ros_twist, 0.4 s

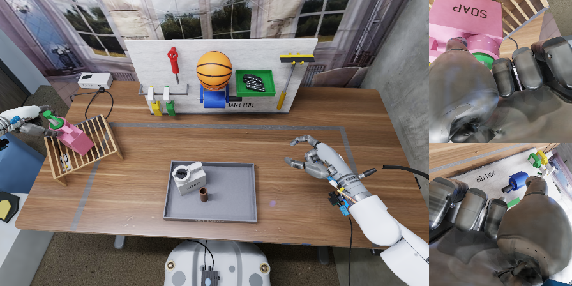R 501 -217 230, 34 74 -58, -91 41 0, 48, tips -61 -131 236, -58 -188 238, -27 -138 139, -6 -140 136, 14 -147 129. L 616 560 188, 12 -23 -96, 90 44 1, 55, tips -66 124 239, -67 194 239, -27 136 142, -7 138 139, 12 145 130. Camera 152 3 853, 52 1 -85, 2 -100 -1

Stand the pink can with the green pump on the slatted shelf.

right_twist: {linear: {x: 0.000, y: 0.000, z: 0.000}, angular: {x: 0.00, y: 0.00, z: 0.00}}
right_gripper: {position: 0.050}
right_thumb: {thumb_x: 0.000, thumb_y: 0.000, thumb_z: 0.000}
right_index: {index_x: 0.000, index_y: 0.000, index_z: 0.000}
right_middle: {middle_x: 0.000, middle_y: 0.000, middle_z: 0.000}
right_ring: {ring_x: 0.000, ring_y: 0.000, ring_z: 0.000}
right_little: {little_x: 0.000, little_y: 0.000, little_z: 0.000}
left_twist: {linear: {x: 0.001, y: 0.001, z: 0.002}, angular: {x: 0.00, y: 0.00, z: 0.00}}
left_gripper: {position: 0.019}
left_thumb: {thumb_x: 0.000, thumb_y: 0.000, thumb_z: 0.000}
left_index: {index_x: 0.000, index_y: 0.000, index_z: 0.000}
left_middle: {middle_x: 0.000, middle_y: 0.000, middle_z: 0.000}
left_ring: {ring_x: 0.000, ring_y: 0.000, ring_z: 0.000}
left_little: {little_x: 0.000, little_y: 0.000, little_z: 0.000}
